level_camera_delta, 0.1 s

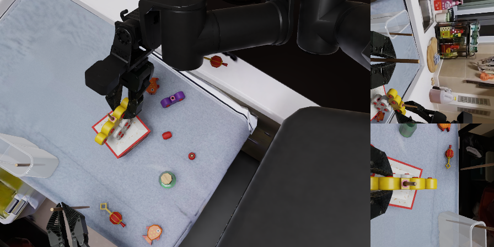R -152 756 202, -28 86 -42, -84 0 55, 22. L -244 667 -20, -36 18 92, 93 1 37, 5. Camera 926, 0 97 22, 100 0 0

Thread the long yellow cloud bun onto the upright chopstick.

R500500500500500500522 L500500500500500500495
